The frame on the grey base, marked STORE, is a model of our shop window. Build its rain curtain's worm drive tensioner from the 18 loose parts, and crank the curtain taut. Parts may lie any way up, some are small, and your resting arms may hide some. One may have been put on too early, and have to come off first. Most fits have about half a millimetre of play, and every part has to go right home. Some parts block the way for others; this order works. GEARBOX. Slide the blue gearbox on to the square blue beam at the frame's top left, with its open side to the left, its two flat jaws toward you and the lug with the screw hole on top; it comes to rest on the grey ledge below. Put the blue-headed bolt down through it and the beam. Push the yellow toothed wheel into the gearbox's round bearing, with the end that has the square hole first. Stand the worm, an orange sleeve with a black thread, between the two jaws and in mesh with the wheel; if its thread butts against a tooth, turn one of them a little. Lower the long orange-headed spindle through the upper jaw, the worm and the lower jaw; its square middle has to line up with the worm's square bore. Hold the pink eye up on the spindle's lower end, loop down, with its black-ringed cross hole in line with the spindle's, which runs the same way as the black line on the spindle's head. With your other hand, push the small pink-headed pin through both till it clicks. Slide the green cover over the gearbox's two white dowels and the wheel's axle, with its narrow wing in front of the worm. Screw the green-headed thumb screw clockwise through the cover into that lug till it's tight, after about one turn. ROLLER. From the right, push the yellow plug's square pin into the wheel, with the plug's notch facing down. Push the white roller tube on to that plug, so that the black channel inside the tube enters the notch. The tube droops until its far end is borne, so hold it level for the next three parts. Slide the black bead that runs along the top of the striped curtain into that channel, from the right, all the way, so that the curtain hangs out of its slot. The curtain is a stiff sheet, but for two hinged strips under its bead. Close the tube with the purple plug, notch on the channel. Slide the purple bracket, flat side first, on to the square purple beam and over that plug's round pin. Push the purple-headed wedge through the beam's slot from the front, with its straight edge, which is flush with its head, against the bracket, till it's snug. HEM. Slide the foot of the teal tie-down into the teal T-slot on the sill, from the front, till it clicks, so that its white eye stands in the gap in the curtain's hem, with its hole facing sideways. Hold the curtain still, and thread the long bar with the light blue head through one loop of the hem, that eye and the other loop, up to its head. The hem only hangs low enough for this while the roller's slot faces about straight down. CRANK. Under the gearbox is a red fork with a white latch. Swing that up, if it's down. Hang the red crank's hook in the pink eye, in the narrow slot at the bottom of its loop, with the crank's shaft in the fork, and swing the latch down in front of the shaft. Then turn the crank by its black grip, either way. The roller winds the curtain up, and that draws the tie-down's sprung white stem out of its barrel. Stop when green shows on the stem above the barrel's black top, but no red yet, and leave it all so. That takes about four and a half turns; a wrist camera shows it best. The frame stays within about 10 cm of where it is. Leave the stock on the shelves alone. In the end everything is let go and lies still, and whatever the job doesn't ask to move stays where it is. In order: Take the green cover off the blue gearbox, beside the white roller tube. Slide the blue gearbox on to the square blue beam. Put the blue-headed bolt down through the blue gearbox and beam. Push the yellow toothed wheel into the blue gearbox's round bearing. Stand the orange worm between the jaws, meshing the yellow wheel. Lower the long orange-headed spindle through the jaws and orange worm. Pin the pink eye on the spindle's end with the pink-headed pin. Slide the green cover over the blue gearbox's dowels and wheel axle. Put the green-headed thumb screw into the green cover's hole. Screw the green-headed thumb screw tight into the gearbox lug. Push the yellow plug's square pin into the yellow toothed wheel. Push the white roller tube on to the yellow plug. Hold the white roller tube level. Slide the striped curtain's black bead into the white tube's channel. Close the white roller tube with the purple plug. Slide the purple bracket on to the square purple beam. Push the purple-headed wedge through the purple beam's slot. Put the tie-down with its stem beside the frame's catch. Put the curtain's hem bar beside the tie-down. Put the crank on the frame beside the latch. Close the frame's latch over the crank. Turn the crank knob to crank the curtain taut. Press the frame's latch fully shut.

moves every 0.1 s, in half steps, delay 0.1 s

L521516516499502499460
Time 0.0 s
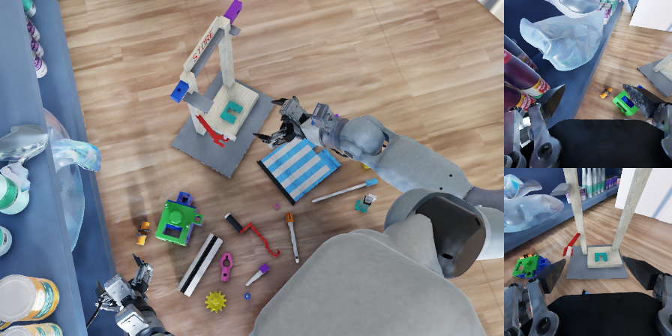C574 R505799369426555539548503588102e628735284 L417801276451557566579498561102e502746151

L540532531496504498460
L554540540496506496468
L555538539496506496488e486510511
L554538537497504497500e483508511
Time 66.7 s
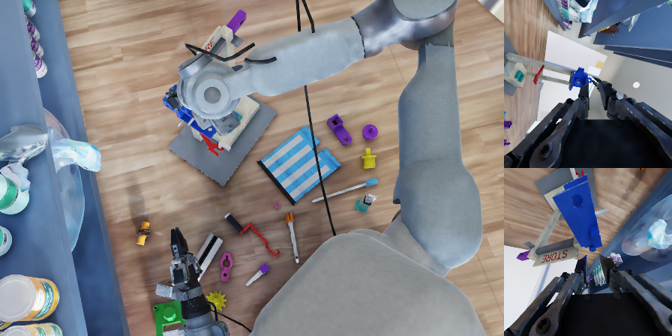C574 R459748366465585540423499436025e569671363 L456776293475476594469410469018e496744146

L502454435486494529529
L504442419482494533520
L507438422483496532505
L507440425483496532500
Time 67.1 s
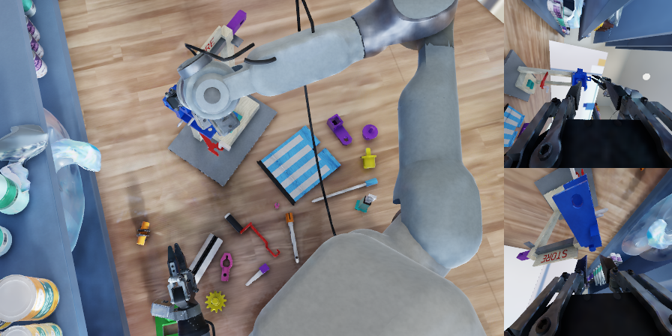C574 R459748366465585540423499436025e569671363 L457767280476482595491403479046e495732135

L505444427481496532500
L506450431479498530500
L506452431478498532500e503394442
L506456434478498532500e507392449
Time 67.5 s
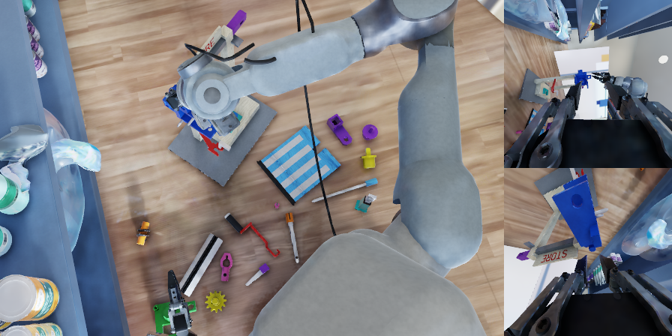C574 R459748366465585540423499436025e569671363 L458758265478491597515401494047e493713122

L506458434478498529500
L504474461487500518500
L505476462485502517500
L504474449479502525500
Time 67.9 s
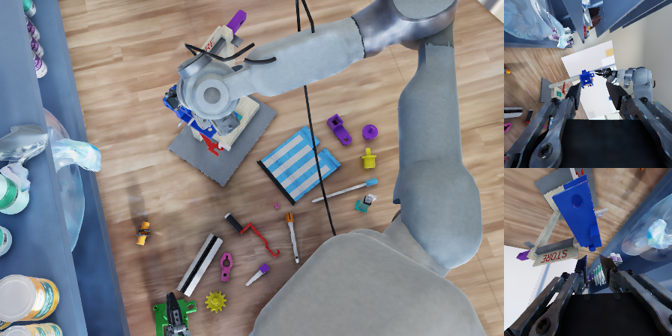C574 R459748366465585540423499436025e569671363 L459752255478499598531405506047e493693115

L508470441474504527500
L509474442472504529500
L509478445472506529500e544386500
L506482445472506526500e569396509
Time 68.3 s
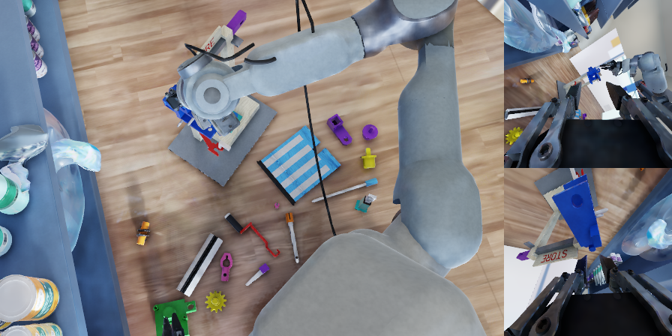C574 R459748366465585540423499436025e569671363 L461748244481513597551416521047e496672113

L503486448471506525500
L506488451471508525500
L507496455471510525500e585432530
L506502456470512523500e601450534
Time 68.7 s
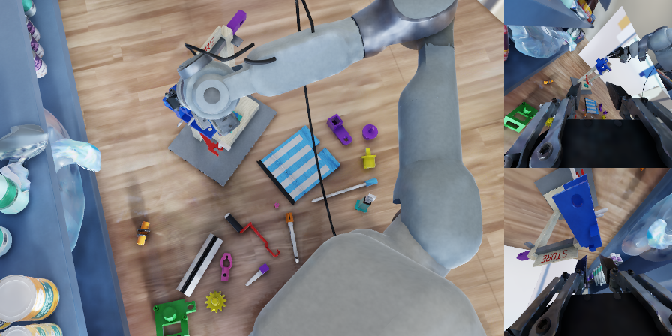C574 R459748366465585540423499436025e569671363 L463747234483529594566432533047e507655116

L501504460471514522500
L505508465471516522500
L509520469471518519500e561492525
L508524473473520518500e555508517
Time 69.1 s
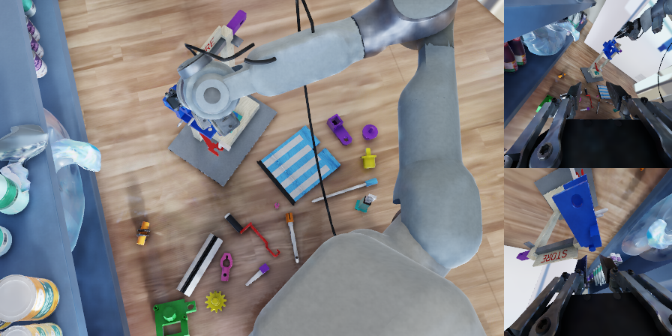C574 R459748366465585540423499436025e569671363 L465750226489547588578450537047e519649121

L503530483475522518500
L506536489475524518500
L507546496475528515500e500554486
L510554502477530513500e502580482
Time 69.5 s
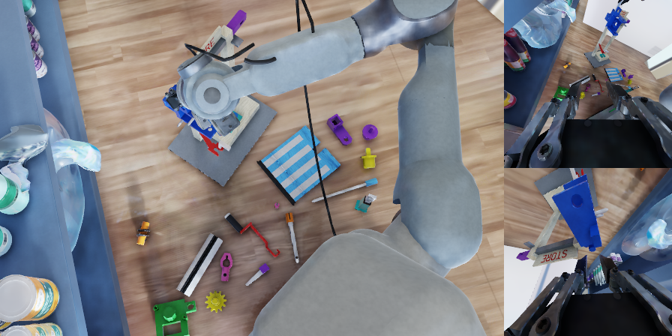C574 R459748366465585540423499436025e569671363 L468759222499563578589465530047e521653120

L500556511484528515500
L505564517484530512500
L505542511490518507500e478568485
L505540514493516504500e486574491
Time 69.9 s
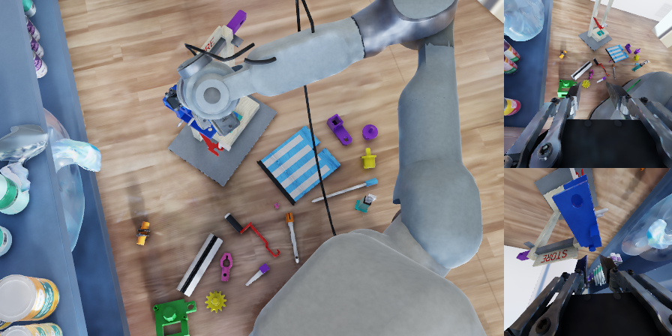C574 R459748366465585540423499436025e569671363 L469770224507572570596476515047e513667116

L504556519491520508500
L504554519493522507500
L508556520493520504500
L505566523491522508500e421566495
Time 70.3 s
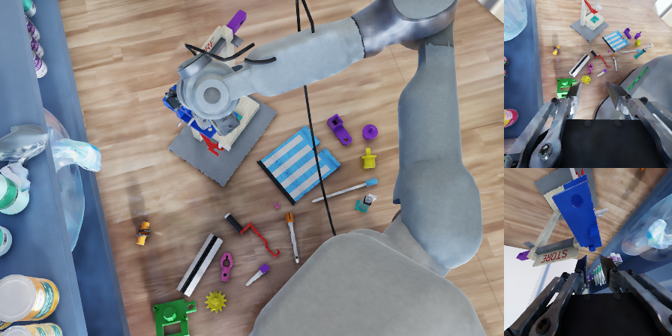C574 R459748366465585540423499436025e569671363 L469781227513576563598481503047e503679114

L508566526493522507500e419568502
L508566529494520505500
L506568527494522508500
L506570530494522508500
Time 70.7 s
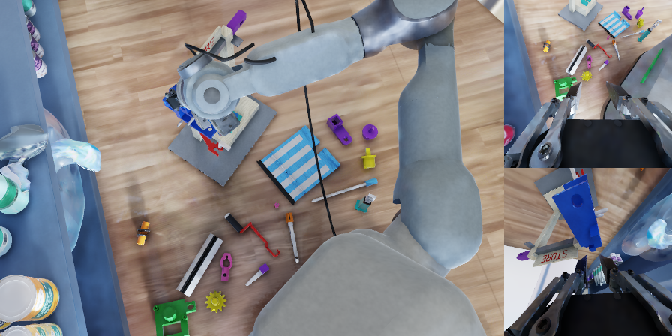C574 R459748366465585540423499436025e569671363 L471795231518580557598487488047e487691114

L505544520496512504500
L504544521497512503500
L505558526497516506500
L500570530495518510500
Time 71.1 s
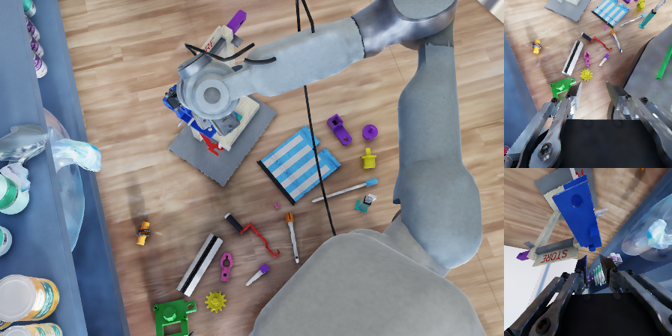C574 R459748366465585540423499436025e569671363 L471805236520583552597490478047e475701118

L502546520497512506500
L502544523498510504500
L503558527497514506500
L505564531497516506500
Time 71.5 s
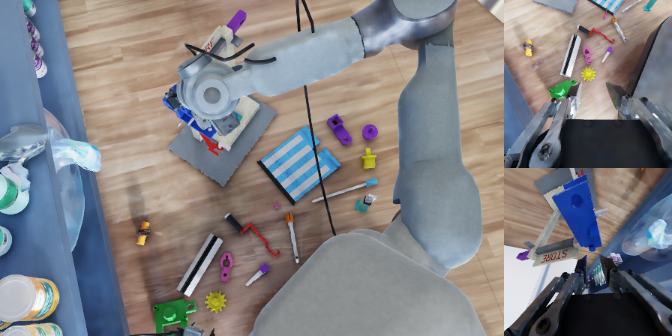C574 R459748366465585540423499436025e569671363 L472816240521585548595494468047e469711124

L503544524498510504500
L502536520498506504500
L504534519498508504500
L504532519500508503500
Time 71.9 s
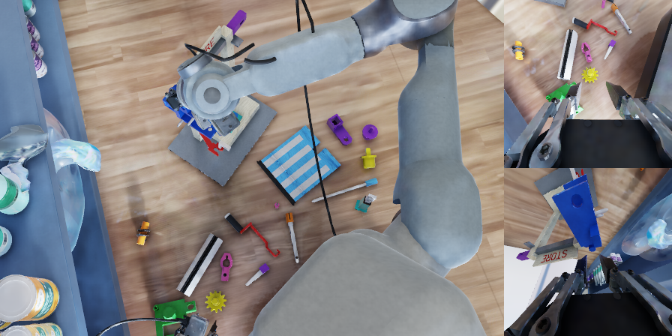C574 R459748366465585540423499436025e569671363 L472825245522586546592497462047e467719129

L502526514
L502522511499504501500
L503518509
L501514510499504501500
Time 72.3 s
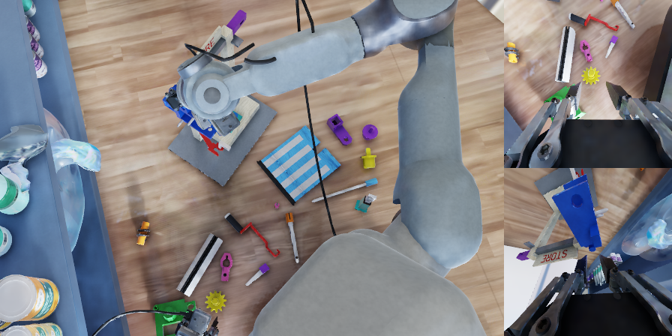C574 R459748366465585540423499436025e569671363 L472829247522587545591498459047e466724132

L503514509
L501514510501502501500e511518509
L503514509500502503500e514516509
L501508504
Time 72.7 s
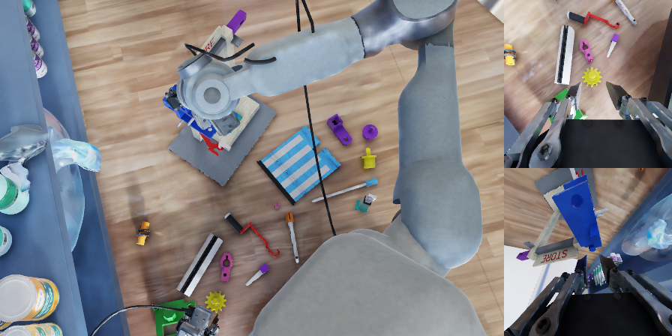C574 R459748366465585540423499436025e569671363 L473832248521587544590499457047e467727134

L501502504
hold
hold
hold
L508522512500500500488
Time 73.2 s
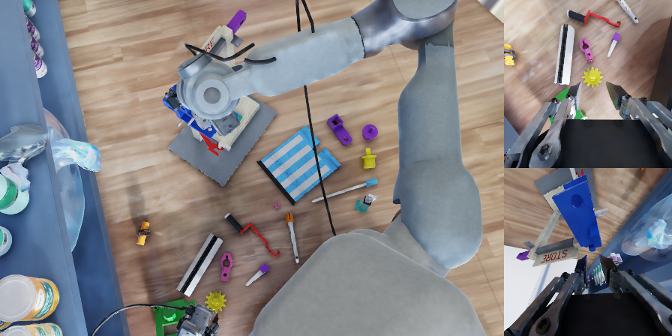C574 R459748366465585540423499436025e569671363 L473832248521587544590499457047e468729135

L512538519500500500488
L512540519501500499491
L507532516
L504528513
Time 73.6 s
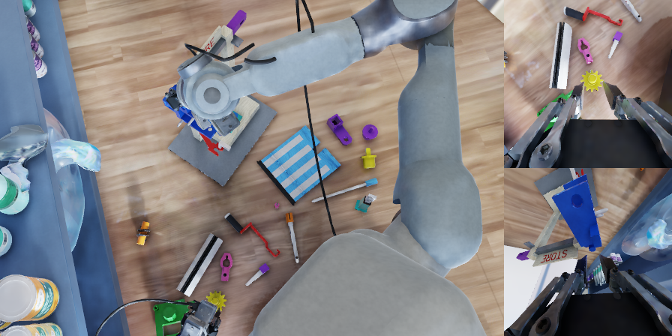C574 R459748366465585540423499436025e569671363 L475839252522587544590499457035e469733138

L504522513
L501512507
L501510507
L503512509
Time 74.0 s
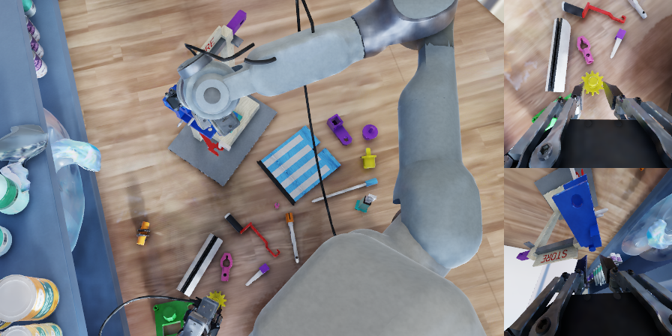C574 R459748366465585540423499436025e569671363 L475842253522587544590499457035e471735141

L503512509
L503512509e515514510
L503514509e518516510
L503510506
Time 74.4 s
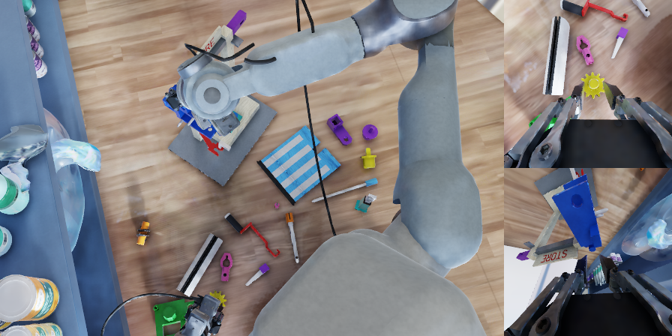C574 R459748366465585540423499436025e569671363 L477845255522587544590500457035e472737142

L497504500
hold
hold
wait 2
L499500501500500500466
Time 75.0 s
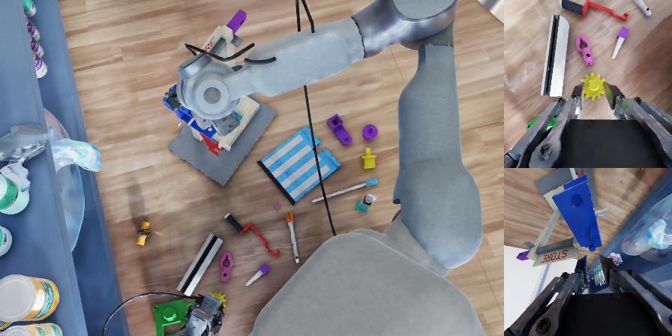C574 R459748366465585540423499436025e569671363 L476845255522587544590499457035e473738143

L499500501500500500466
L500500500500500500477
L500500500500500500484
L500500500500500500484
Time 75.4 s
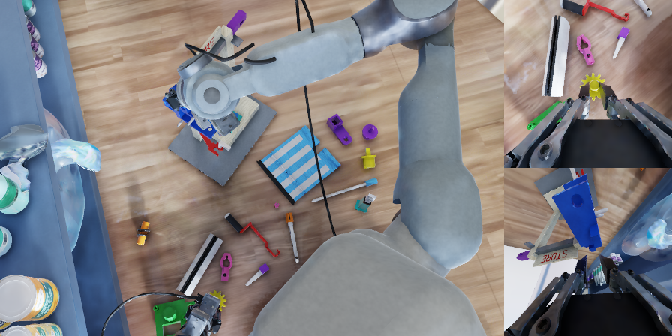C574 R459748366465585540423499436025e572672363 L476845255522587544590499457018e473738142

L500500500500500500484
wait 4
R504502513501488507500 L500486500
R506506524505474514500 L500470500
R520514533505470514500 L503460500
R520520525504468516500 L503460500
R520516525504468516500 L504460507507492488490
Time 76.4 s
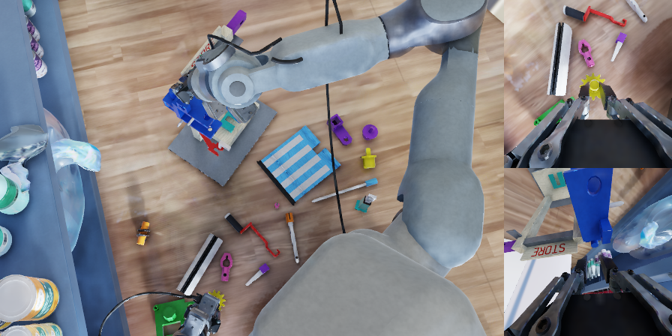C574 R459748371447578534440493421025e585673360 L476839255522587544590499457018e473736141

R525518521502468514500 L501460516513482476490
R522518521502470514500 L494462520514478474490e534500490
R523520525502470514500 L494462525514478474490e537506496
R523520519502470514500 L492454535516478474490
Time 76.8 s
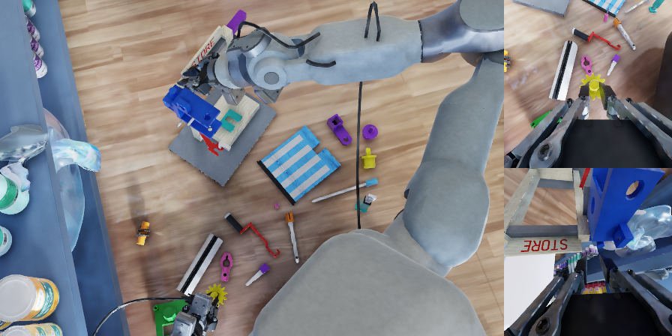C574 R461750374431570520463489408025e599675356 L476830260530577556594486469018e477736139

R525520523502472514500 L487452539516478474490
R522520518501472513500 L487450545516480474490
R523520519501474513500 L486450546516482476490
R516516517500482508500 L488464534510486485490
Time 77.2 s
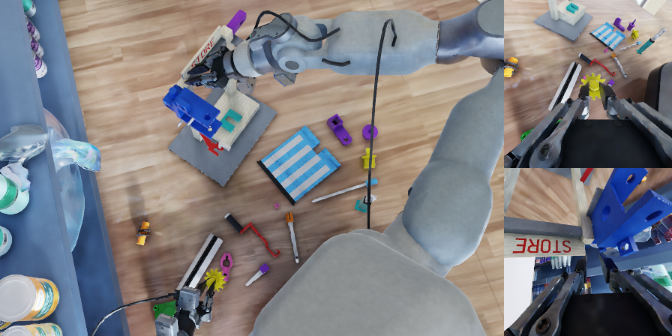C574 R464752375421561504486488402025e606676353 L475820269535563569593471479018e482738140

R518518516498484507500 L486464538512488486490
R512514510500478511500 L487456548513486482490
R517518515501482510500 L486456546512488483490
R517520515500484508500 L486456546512488483490
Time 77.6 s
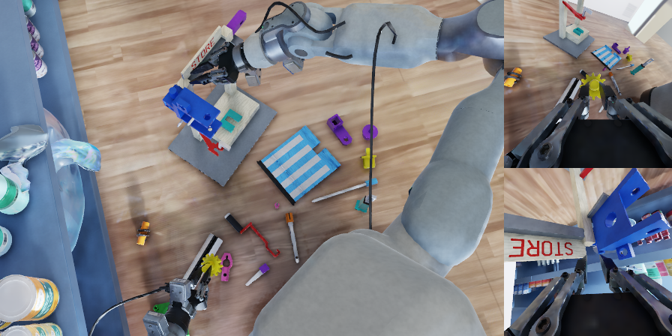C574 R466755377417555492501487401025e606677353 L473811278535553577591462485018e485742144

R514518506498480510500 L486454552513488482490
R514522509498480510500 L486452555513488482490
R515524510500482508500 L484454556512488483490
R515522510500482508500e480524508 L484454556515488483490
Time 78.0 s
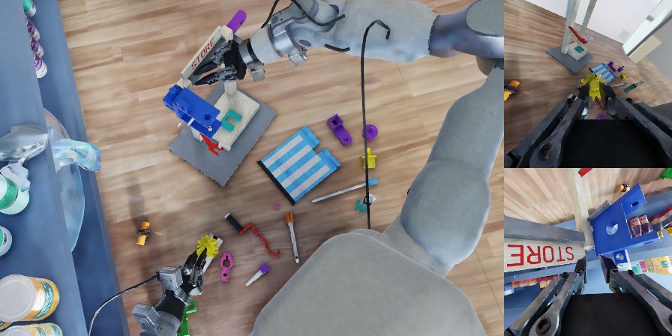C574 R468757376415548479517487402025e603679354 L470802288534542584587452489018e488746150

R515522508498480510500e476526509 L484452559515488483490
R510516510498488507500 L488470536509494489490
R508518512500490506500 L489470538507494490490
R508514503498484510500 L487464548509492486490
